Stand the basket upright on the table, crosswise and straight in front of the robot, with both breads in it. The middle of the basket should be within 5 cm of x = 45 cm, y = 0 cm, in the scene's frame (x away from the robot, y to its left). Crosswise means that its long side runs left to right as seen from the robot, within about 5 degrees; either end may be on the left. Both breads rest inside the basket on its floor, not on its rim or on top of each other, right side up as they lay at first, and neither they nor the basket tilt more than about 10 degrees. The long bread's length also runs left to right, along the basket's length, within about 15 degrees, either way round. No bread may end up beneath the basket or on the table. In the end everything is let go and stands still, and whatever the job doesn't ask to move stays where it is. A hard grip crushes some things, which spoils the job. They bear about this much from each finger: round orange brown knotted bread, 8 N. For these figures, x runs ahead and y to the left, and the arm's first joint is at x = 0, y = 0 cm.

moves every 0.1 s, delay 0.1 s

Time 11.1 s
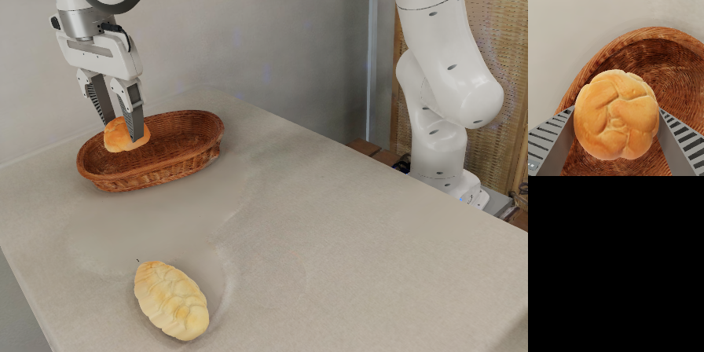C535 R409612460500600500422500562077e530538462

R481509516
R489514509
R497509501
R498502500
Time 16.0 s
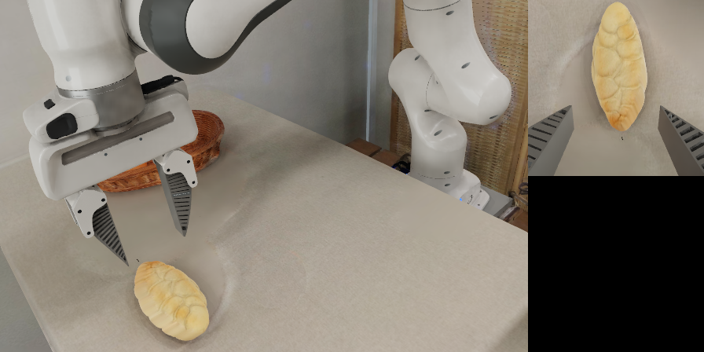C535 R443614373500600500422500438085e539537446

R502520492500492500500
R498513501499496500500
R499504500
R501497499
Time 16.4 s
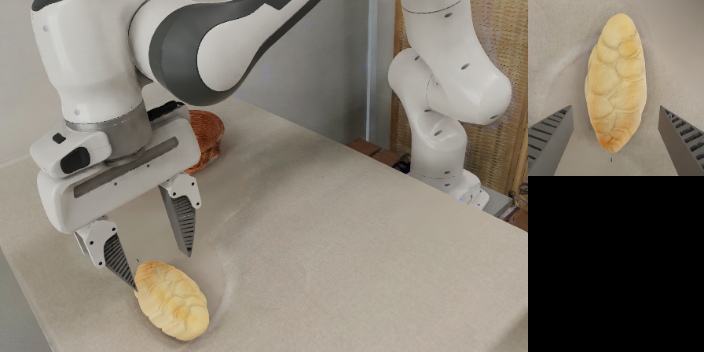C535 R444620370500600500427500431085e538538444

R502499499
hold
hold
hold
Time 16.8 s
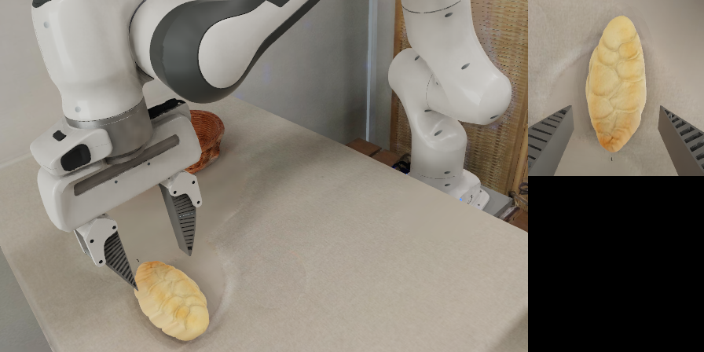C535 R444620370500600500427500431085e538538444

hold
R500509500
R500517500
R500525500
R499526499
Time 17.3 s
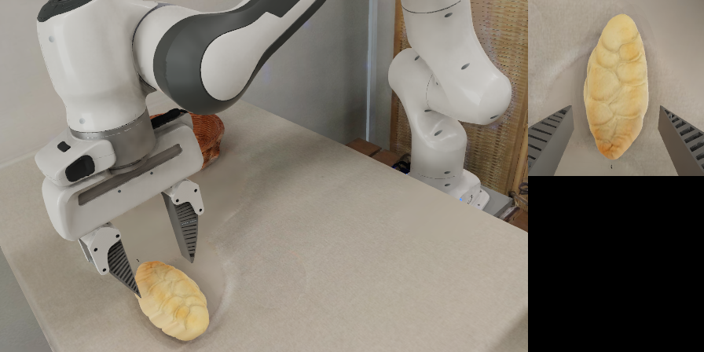C535 R444625370501600500427501431085e538538444

R500522500
R500519500
R500514500
R500511500
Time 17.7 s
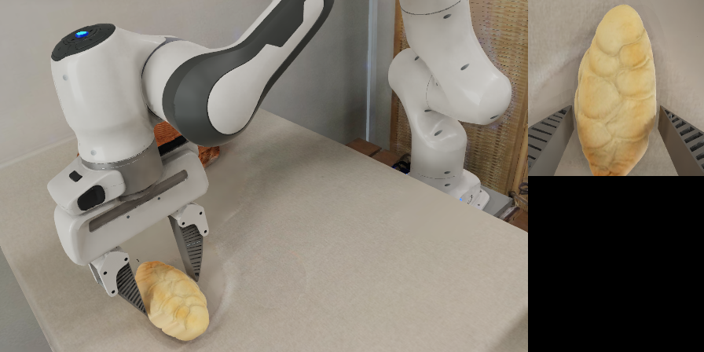C535 R444634370501600500427500431085e537539443

R500506500
hold
hold
hold
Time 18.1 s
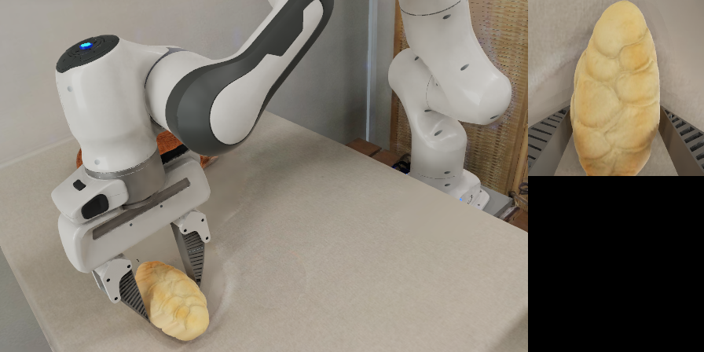C535 R444636369501600500427500431085e537539443

R500499500500500501495
R500499500500500500495
R500500501501500500492
R500500501501500500492
R499500500500500500492
